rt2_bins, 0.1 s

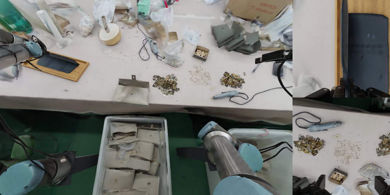R 371 -545 426, 48 -1 -88, 1 100 -1, 88. L 776 676 128, 45 -17 -87, -82 31 -49, 9. Camera 72 2 762, 42 -7 -91, -7 -100 4

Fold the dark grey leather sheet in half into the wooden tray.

0 128 128 128 128 128 128 0 124 129 125 126 124 128 255
